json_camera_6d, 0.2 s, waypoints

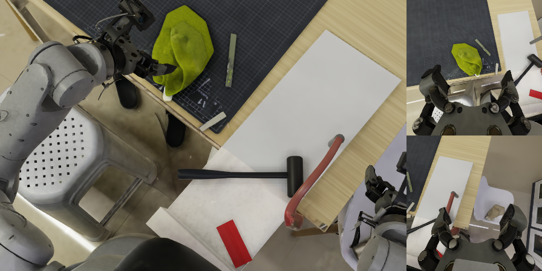R 393 88 978, 34 -53 78, 91 41 -11, 119. L -103 -188 1026, 59 -34 73, 67 71 -22, 121. Camera 1218, 0 -21 -98
{"right": {"position": [0.393, 0.088, 0.978], "rotation": [0.257, -0.742, -0.619, 0.906, 0.408, -0.113], "gripper": 0.119}, "left": {"position": [-0.103, -0.188, 1.026], "rotation": [0.447, -0.622, -0.643, 0.673, 0.707, -0.217], "gripper": 0.121}}

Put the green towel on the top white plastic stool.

{"right": {"position": [0.350, 0.106, 0.996], "rotation": [0.190, -0.814, -0.549, 0.945, 0.304, -0.124], "gripper": 0.106}, "left": {"position": [-0.095, -0.189, 1.065], "rotation": [0.455, -0.714, -0.532, 0.751, 0.629, -0.202], "gripper": 0.121}}
